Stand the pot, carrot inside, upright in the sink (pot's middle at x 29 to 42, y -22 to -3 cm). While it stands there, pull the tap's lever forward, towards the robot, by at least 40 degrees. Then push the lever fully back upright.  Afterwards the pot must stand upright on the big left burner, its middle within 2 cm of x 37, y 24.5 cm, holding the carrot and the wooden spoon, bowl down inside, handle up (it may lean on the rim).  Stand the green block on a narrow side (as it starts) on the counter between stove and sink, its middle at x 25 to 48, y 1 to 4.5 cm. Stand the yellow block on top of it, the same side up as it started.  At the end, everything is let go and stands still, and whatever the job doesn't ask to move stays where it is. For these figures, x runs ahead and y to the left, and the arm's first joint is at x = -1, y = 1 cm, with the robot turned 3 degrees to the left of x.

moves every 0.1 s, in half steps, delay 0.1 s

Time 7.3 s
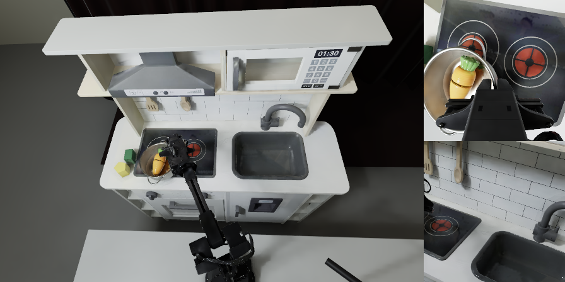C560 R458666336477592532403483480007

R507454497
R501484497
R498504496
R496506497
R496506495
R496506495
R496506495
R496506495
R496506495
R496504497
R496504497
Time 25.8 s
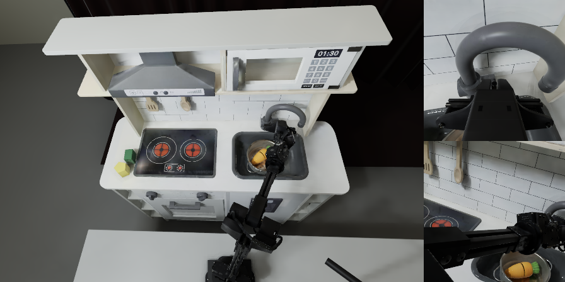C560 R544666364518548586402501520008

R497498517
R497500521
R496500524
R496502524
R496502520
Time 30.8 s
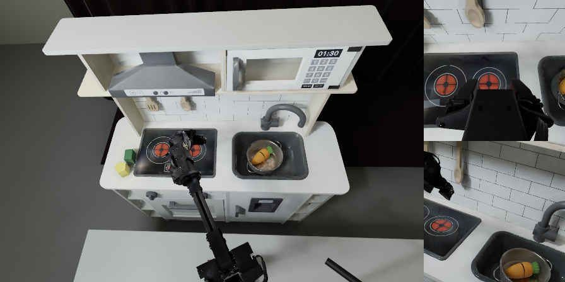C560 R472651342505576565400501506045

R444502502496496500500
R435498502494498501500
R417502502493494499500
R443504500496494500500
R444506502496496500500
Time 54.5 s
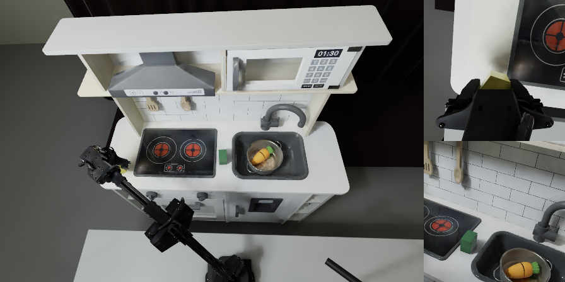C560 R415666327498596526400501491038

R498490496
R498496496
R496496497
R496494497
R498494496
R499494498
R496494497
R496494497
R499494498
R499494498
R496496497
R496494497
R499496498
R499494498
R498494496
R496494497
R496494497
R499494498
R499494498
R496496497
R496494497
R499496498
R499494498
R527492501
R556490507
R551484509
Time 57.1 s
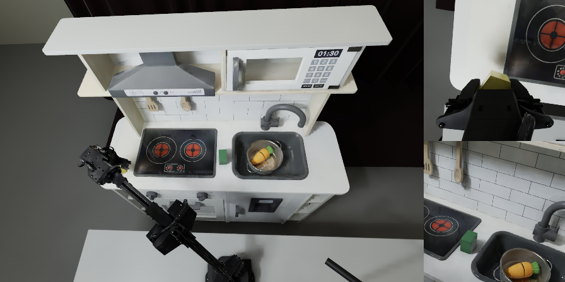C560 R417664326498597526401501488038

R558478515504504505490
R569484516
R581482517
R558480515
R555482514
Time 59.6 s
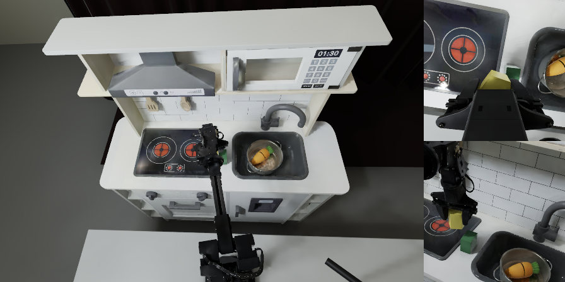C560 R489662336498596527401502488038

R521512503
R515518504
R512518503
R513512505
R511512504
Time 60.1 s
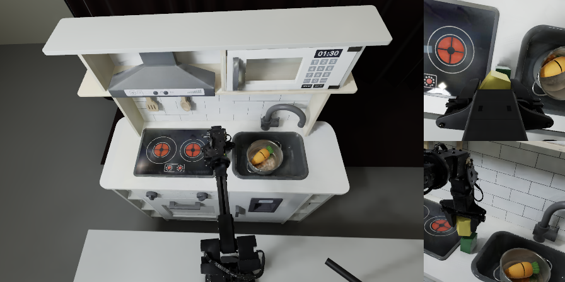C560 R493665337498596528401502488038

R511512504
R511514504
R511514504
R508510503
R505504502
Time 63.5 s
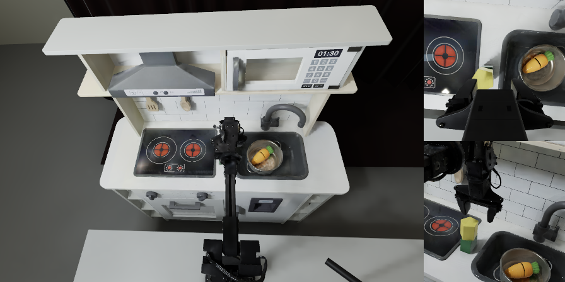C560 R503654337499595532400500498044

R564506494511524504493
R568518495511526506494
R565518492511524504500
R564520494510524502494
R564526494510524502494
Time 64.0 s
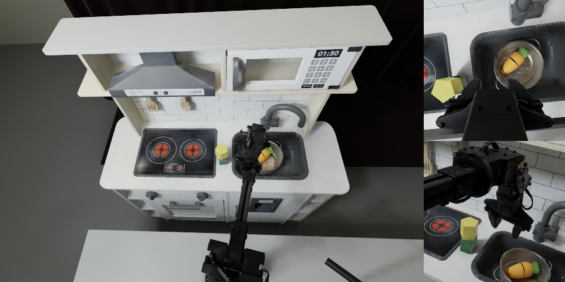C560 R519658336504592540402496519035

R558526492508522503500
R558530492509522505500
R562536495511524504500
R557536495508522503500
R551540496506522504500
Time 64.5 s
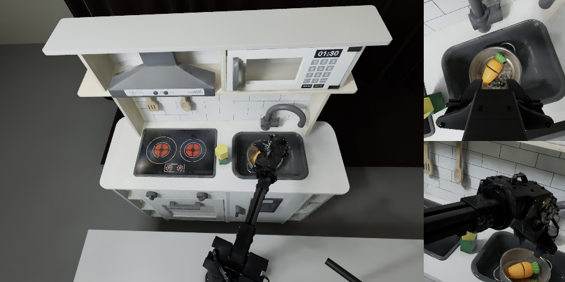C560 R533663336510587549407491536031

R545542497506520504500
R540538497504518505500
R534530497504514505500
R519520498502508504500
R513520499499506503500
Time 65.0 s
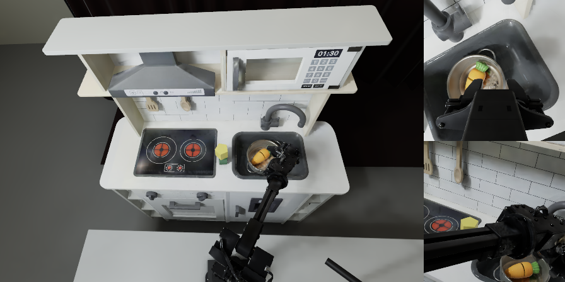C560 R543671335515584552413486548031

R507522501500506500500
R506524499
R504520500501504502500
R505518502
R504520500499504503500
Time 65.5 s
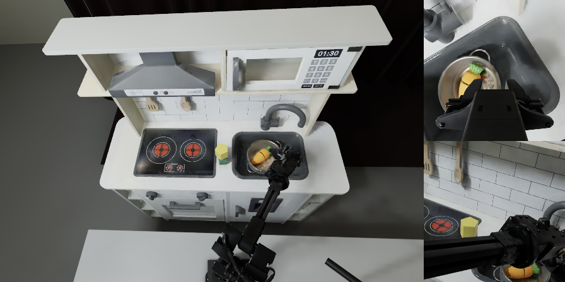C560 R545675336516584552415485550031

R506520499501504502500
R504514500
R502508499
R502504499
hold
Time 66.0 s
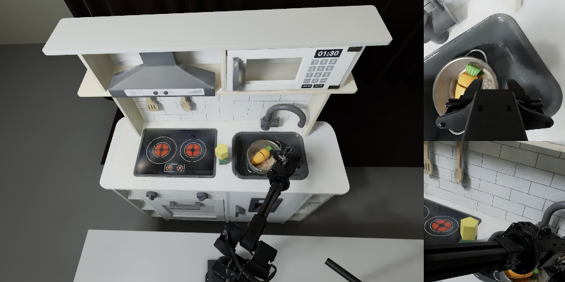C560 R546678336517583553416484552031

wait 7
R496522502
R494544505
R487554506
R480554509
R484532508498498501469
R487510506498498501469
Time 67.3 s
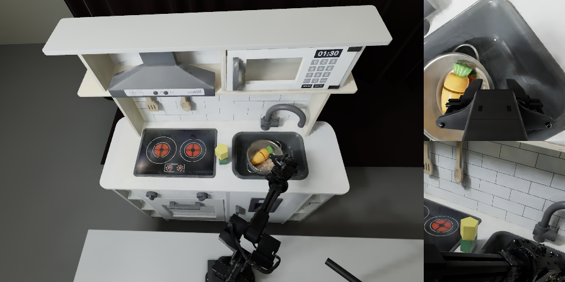C560 R546688336518583552418484554024

R492498506500498500483
R493498503500498500492
R493498503500498500492
R494498505499498498492
R494474505
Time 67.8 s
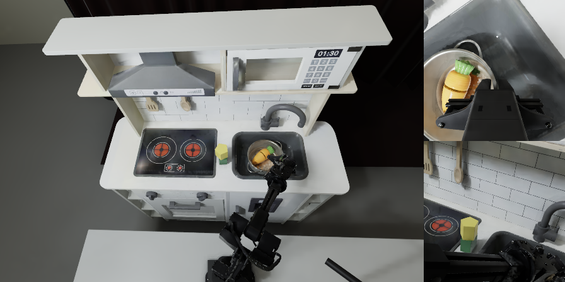C560 R545689336517584552418483554009

R493452503
R493424503
R496398506
R498380510509498496492
R496382506507498497492
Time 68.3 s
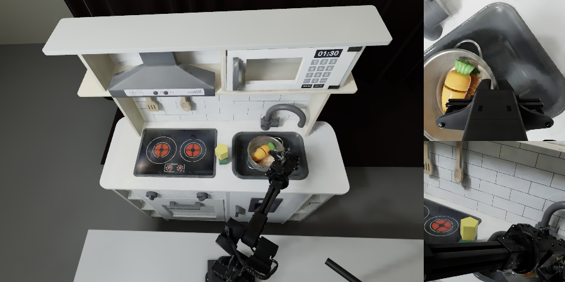C560 R544678336515586549418483555009

R496396506505498496492
R497408504505498496492
R495444504505500496492
R496470502505500496492
R496484502
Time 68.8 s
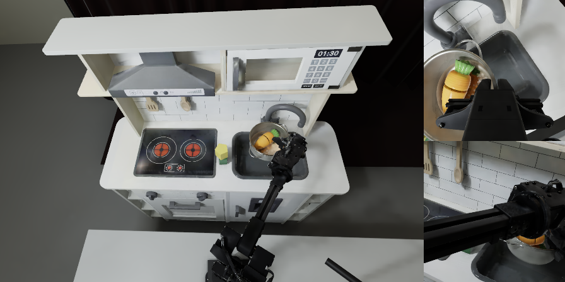C560 R545661336515585550418482554009

R495484503
R495484503
R495484503
R495484503
R495486503
R496490500
R497494499
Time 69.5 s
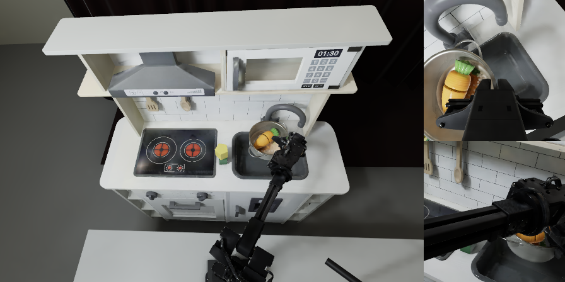C560 R544660337515585551417483554009

hold
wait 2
R482472504500492500492
R466446507500484500492
R435430517504474498492
R412432519504468498492
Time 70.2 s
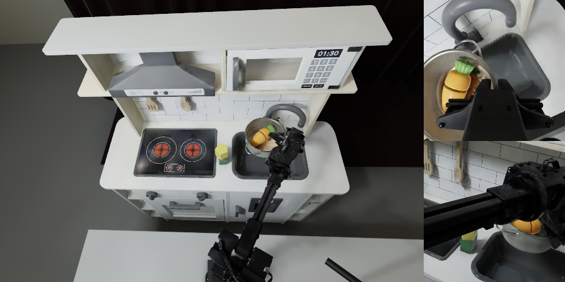C560 R540653337512585551414483549009

R410454520501470497492
R416474519502476499492
R422484517502478499492
R450490510500486500492
R450494510502486499492
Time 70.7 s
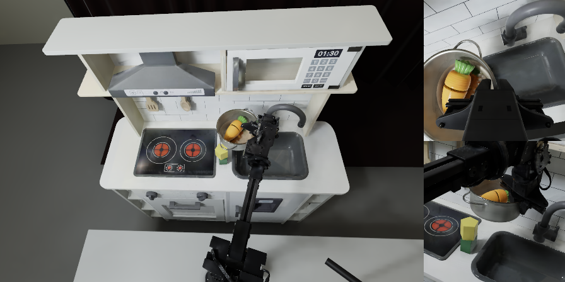C560 R520645342501585553406483529009

R438500514500484500492
R422502517500478500492
R446502512500484500492
R450506512500486500492
R441512515500486500492
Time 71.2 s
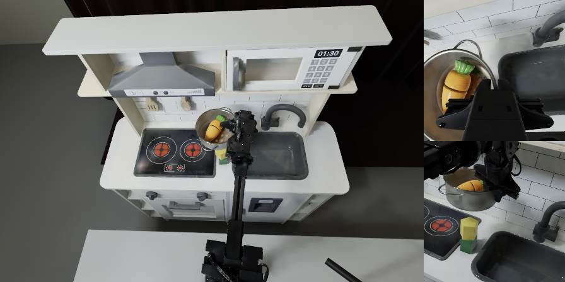C560 R506644344494584553403483516009

R424518518498480501492
R445516515498486501492
R450518515500486500492
R442522518500484500492
R427526519498480501492
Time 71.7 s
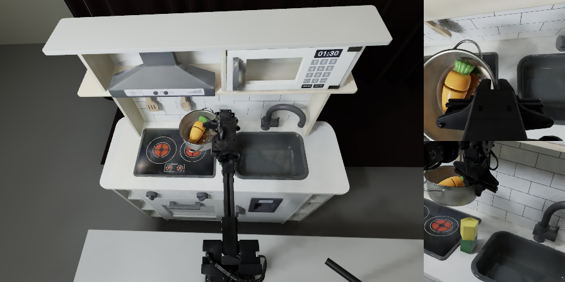C560 R493646346487584552402483504009

R449520513498486501492
R450522512500486500492
R441530516500484500492
R426536517500480500492
R449528513500486500492
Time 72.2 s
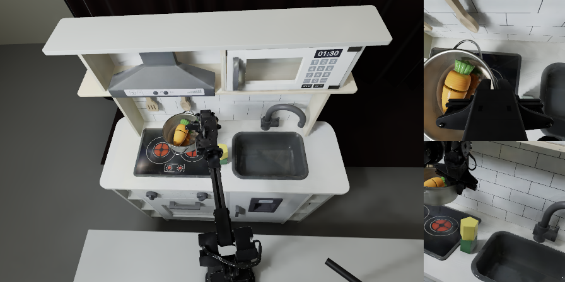C560 R479650349480584550402483491009

R450528512498486501492
R444536517498484501492
R432540516499480498492
R451532510499484498492
R456536510500484500492
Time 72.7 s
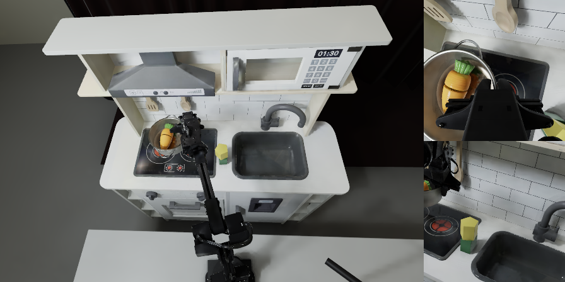C560 R466657352475585547404484478009

R455542512500484500492
R452546511498486501492
R453542509498486501492
R472526506499492503492
R484526503498496501492
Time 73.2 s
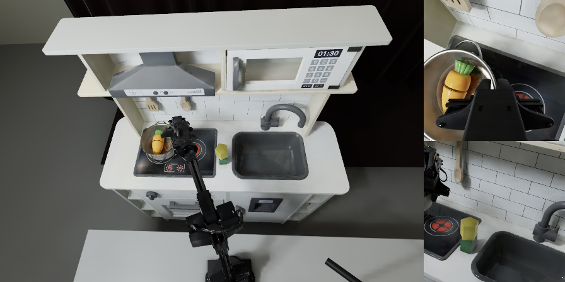C560 R457666354471585544407485467009

R489524505499496503492
R490530502
R492530502
R492526502498498501492
R491524500
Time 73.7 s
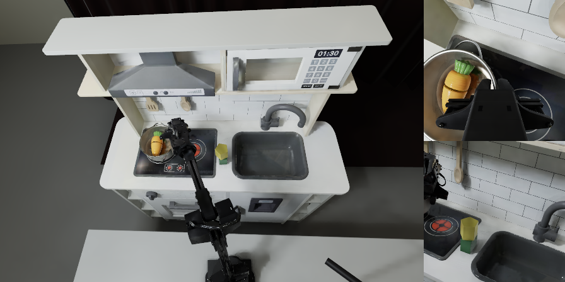C560 R455669355470585544407485465009

R491524500498496501492
R492524502
R494520501
R496516500
R496510500
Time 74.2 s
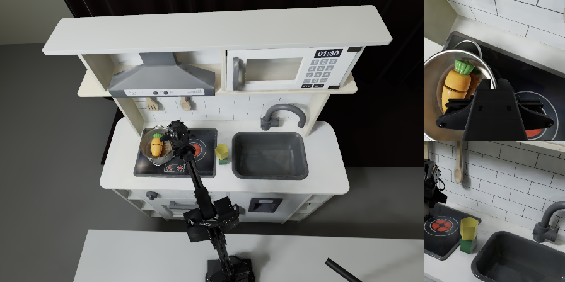C560 R454672356469585543408485464009

R496508500
R496510500
R496510500
R497510499
R497510499
R496508500
R496508500
R497508499
R497508499
R498508501
R498508501
R496510500
R496510500
R497510499
R497510499
R497508499
R498508501
R498508501
R496508500
R496510500
R497508499
R497508499
R498508501
R498508501498500501521
R496510500498498501521
R496510500498498501515
R497510499
R499512498
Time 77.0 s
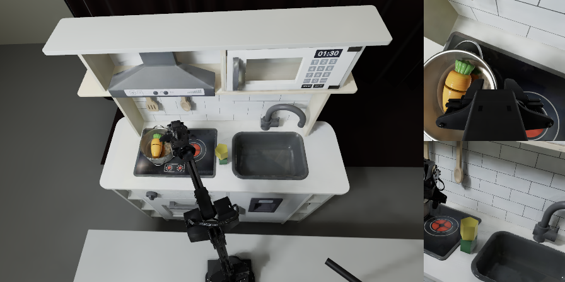C560 R454672356469584543408485463028

R497512499
R497510499
R504480503
R509448505
R513440509511510499500
R519448511523518498500
R518458509530520497505
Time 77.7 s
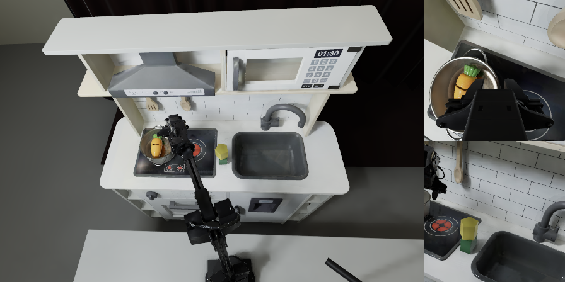C560 R454662357469582548407485466028

R514462507531522496505
R510468502529522495506
R508468503529520495500
R510468502529520495505
R511470504529520495500
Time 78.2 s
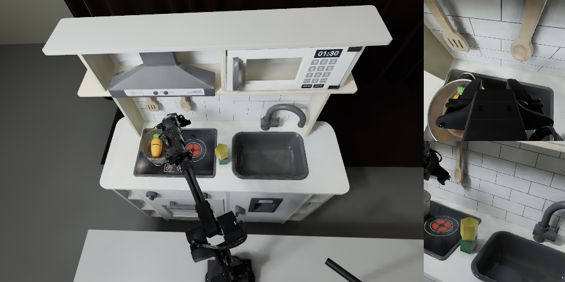C560 R459651359486566574401495485035

R510470507529518495500
R511472508529518495500
R511474510529520495500
R509476514528520494500
R508480518528520494500
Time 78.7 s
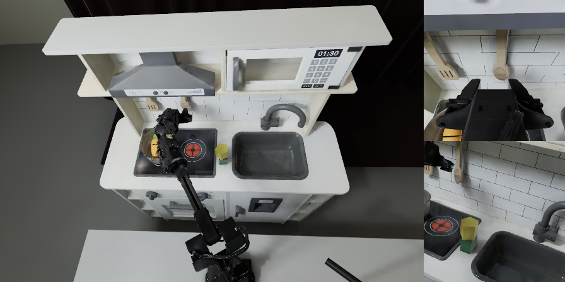C560 R464641362505542591400499506037

R509486524526520494500
R507500523515512495500
R502516523502506495500
R501516522
R505514520500504496500
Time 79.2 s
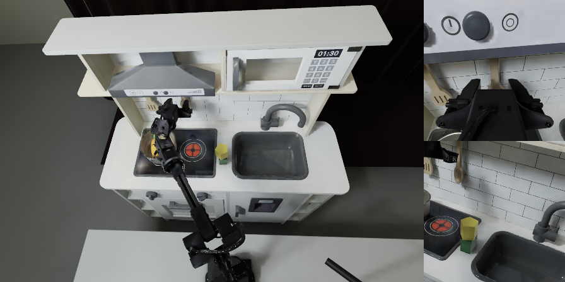C560 R466635365516525595401498517037

R507516519
R508516521501504497500
R507514519
R506518513
R507516510
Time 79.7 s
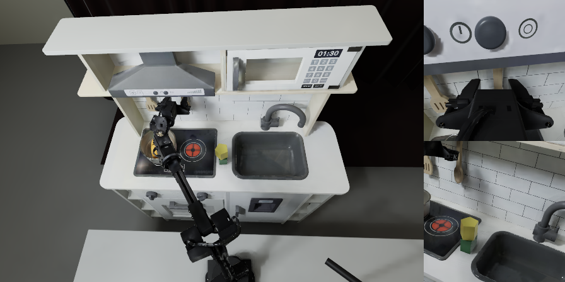C560 R465635368517523596402498517037

R508514507
R507516506
R508516507
R506516508
R507516506
R507516506
R506516508
R508518507
R507516506
R507516506
R508518507
R507516506
R508514507
R508516507
R507516506
R507516506
R507516506
R506516508
R506516508
R507512506
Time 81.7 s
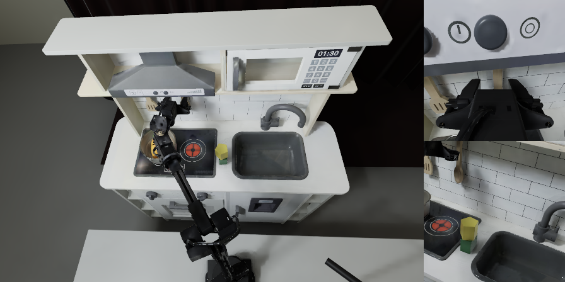C560 R465635368517523596402498518037

R506510504
R506510504
R504510505
R508510518
R513512532
R515514542
R516516543
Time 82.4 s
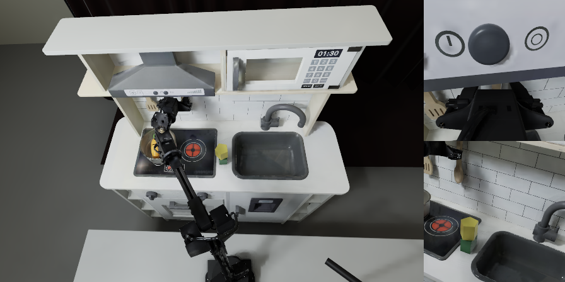C560 R466634371518522596402500519037

R511516528497502499462
R506516513497502499462
R503514505497500499476
R503510505497500499484
R504510505497500499484
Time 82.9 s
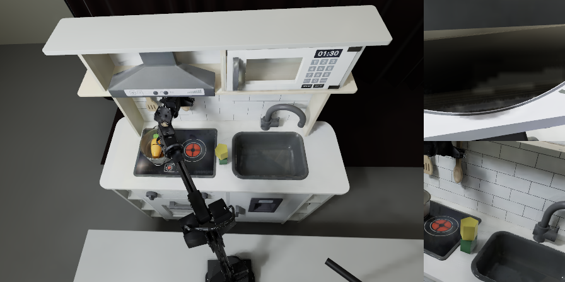C560 R467635375519522596402500519017

R504510505497500499484
R500506491
R498498477
R499496483
R496498482
R497500479
R500498476
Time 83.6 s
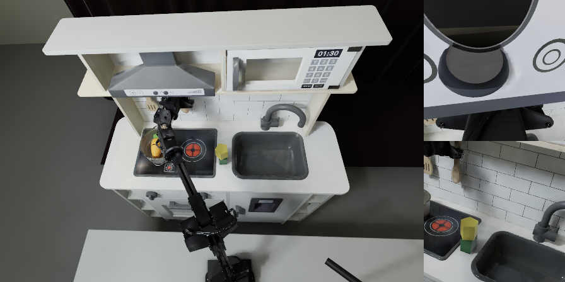C560 R467635373518523596402501518017

R499500485
R500500487
R500502487
R499502485
R496498482
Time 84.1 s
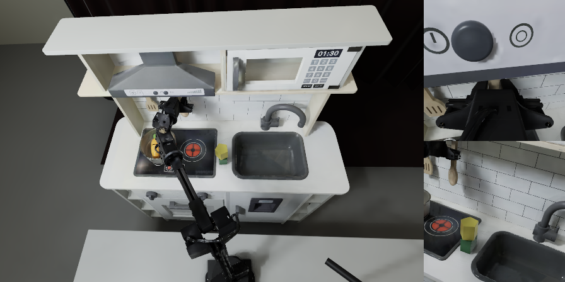C560 R467635369519524595402499520017

R494500483
R495500489
R495502494
R496502497
R496502497
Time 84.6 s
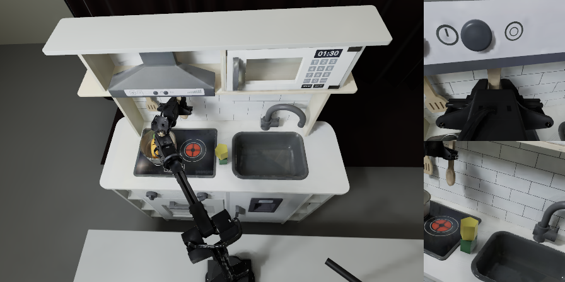C560 R466635367519524595402499519017

R496502497
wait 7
R491508491490502502490
R480516481480502505490
R467518471470500507490
R459518469467500509490
R456520468468500511490
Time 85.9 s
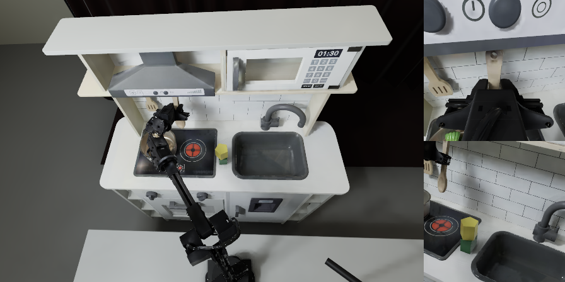C560 R463638362521539590402502522016

R456526468467500509490
R460532470464500508490
R459540473464500508490
R473560489466500507490
R487570501468500508490
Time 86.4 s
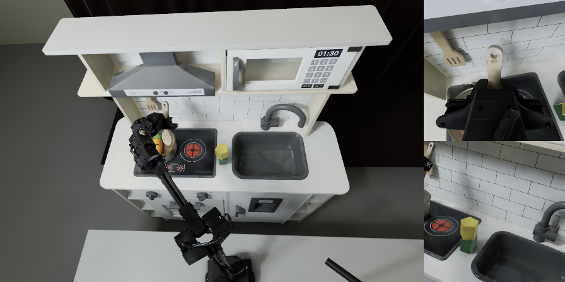C560 R455644354517565574403499523016

R499558507478500504490
R502546510479500503490
R508542512478502506490
R511544515480504505490
R510538513484504503490
